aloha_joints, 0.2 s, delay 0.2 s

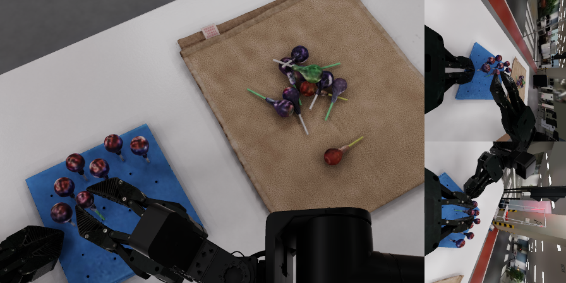R joints -22 -23 58 -105 -30 25 -27, 496 83 89, 80 47 -36, 54 -83 12, 23. L joints -20 41 -28 -86 10 16 -53, 491 147 27, 28 -73 -62, -94 -34 -3, 0. Camera 236 38 745, 36 -19 -91, -46 -89 0
[-0.342, 0.711, -0.488, -1.507, 0.181, 0.275, -0.927, 0.00, -0.387, -0.394, 1.009, -1.831, -0.523, 0.443, -0.476, 0.24]

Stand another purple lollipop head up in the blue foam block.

[-0.334, 0.712, -0.500, -1.493, 0.171, 0.290, -0.924, 0.00, -0.386, -0.391, 1.014, -1.813, -0.517, 0.431, -0.469, 0.00]
